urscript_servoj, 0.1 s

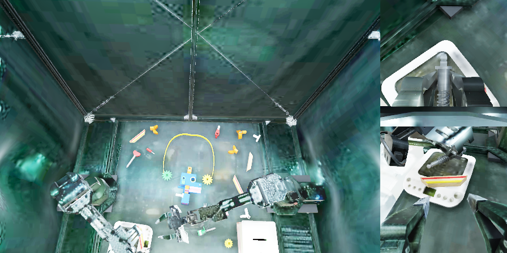R joints 15 30 12 0 -24 -1, -173 128 99, -26 90 -34, 96 28 1, 48. L joints -48 10 25 -2 80 -5, -195 298 66, 32 31 -90, 73 -69 2, 16. Camera -226 20 1231, 44 -2 -90, 1 -100 2
servoj([0.2661, 0.5248, 0.2128, 0.0014, -0.4223, -0.0130]) # right
rq_move(22) # right
servoj([-0.8456, 0.1812, 0.4397, -0.0313, 1.4027, -0.0911]) # left
rq_move(177) # left

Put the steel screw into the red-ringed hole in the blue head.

rq_move(17) # right
servoj([-0.8425, 0.1645, 0.4243, -0.0334, 1.4103, -0.0958]) # left
rq_move(255) # left
